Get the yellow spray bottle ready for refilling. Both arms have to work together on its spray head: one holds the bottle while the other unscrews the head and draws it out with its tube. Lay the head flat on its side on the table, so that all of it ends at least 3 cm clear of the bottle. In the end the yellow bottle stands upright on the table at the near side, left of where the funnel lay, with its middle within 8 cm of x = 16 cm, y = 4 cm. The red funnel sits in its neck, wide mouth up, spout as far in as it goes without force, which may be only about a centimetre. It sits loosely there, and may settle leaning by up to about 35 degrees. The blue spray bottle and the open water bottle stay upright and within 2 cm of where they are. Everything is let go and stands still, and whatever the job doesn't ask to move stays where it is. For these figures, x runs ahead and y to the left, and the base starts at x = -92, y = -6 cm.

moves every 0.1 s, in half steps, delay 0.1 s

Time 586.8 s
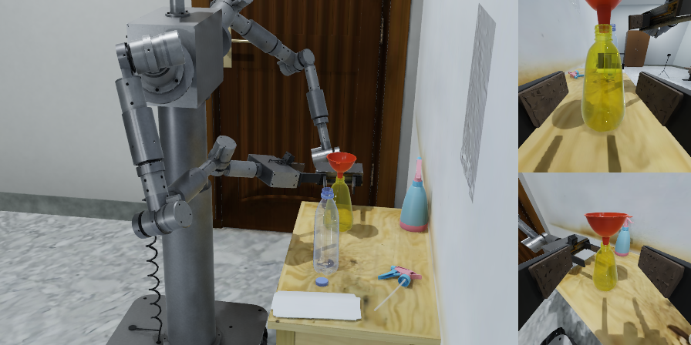C522 R539685700586524545546500411078e442665580 L562708723490500400400500510077e542635846 E500534

hold
hold
hold
hold
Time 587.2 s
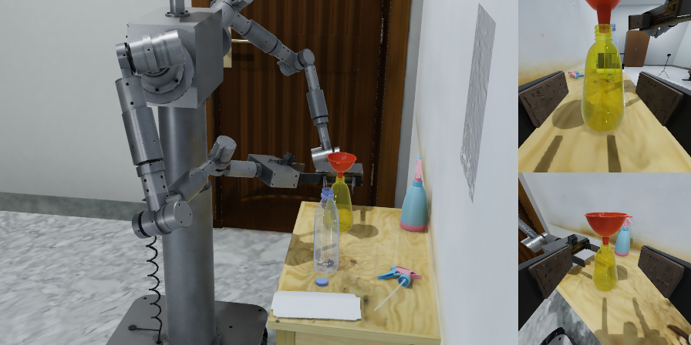C522 R539685700586524545546500411078e442665580 L562708723490500400400500510077e542635846 E500534

hold
hold
hold
hold
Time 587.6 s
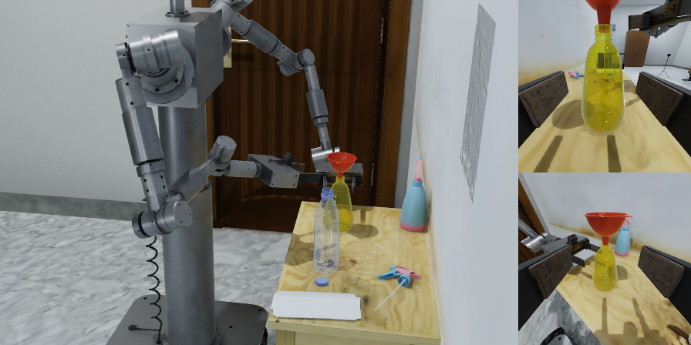C522 R539685700586524545546500411078e442665580 L562708723490500400400500510077e542635846 E500534

hold
hold
hold
hold
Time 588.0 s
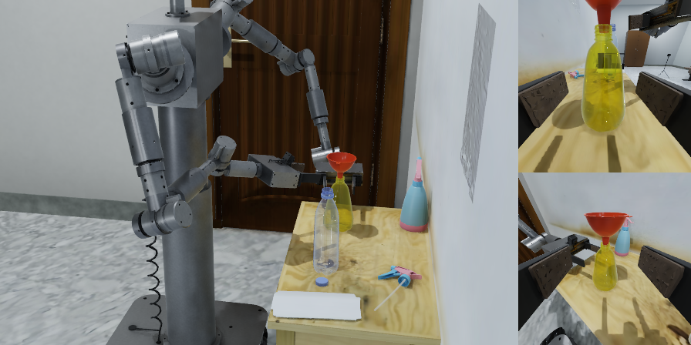C522 R539685700586524545546500411078e442665580 L562708723490500400400500510077e542635846 E500534

done
